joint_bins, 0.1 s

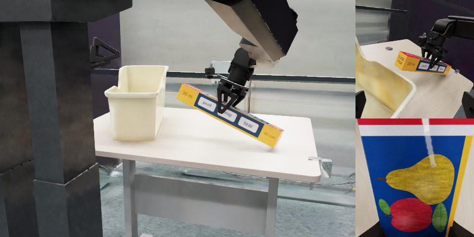R joints -71 8 69 -14 -62 77 63, 572 -115 99, -15 33 -93, 97 -14 -20, 42. L joints 9 -27 3 111 64 -23 -49, 423 185 260, 67 -73 -14, -69 -67 26, 100. Camera -462 -315 342, 92 31 -25, 32 -95 0

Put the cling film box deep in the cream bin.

128 129 123 135 114 128 136 0 128 128 128 128 128 128 128 253
